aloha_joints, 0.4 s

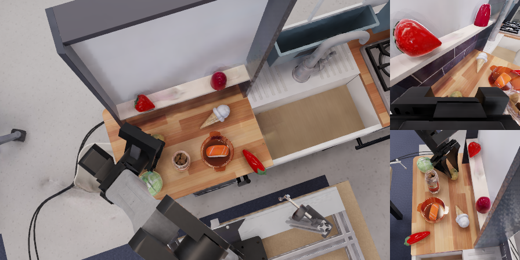R joints 35 107 53 -21 58 73, 337 86 24, 59 -62 -51, -73 -69 0, 33. Camera 154 41 966, 19 -7 -98, -29 -96 1
[0.607, 1.867, 0.918, -0.370, 1.013, 1.280, 0.44]

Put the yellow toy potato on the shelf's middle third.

[0.573, 1.621, 0.874, -0.288, 0.931, 0.968, 0.00]
